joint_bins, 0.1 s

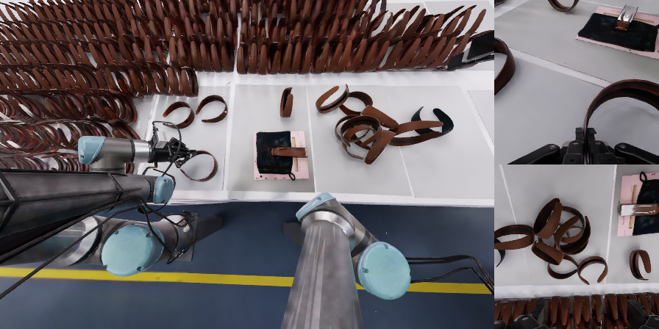R joints 45 -126 110 -95 -71 -41, 374 -368 431, 48 -1 -88, 1 100 0, 87. L joints 88 -81 159 -191 -125 -127, 327 266 55, 29 -59 -75, -89 -46 1, 6. Camera 107 6 644, 29 5 -95, 7 -100 -3

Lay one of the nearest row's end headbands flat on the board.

128 128 128 128 128 128 254 126 135 129 119 129 126 0
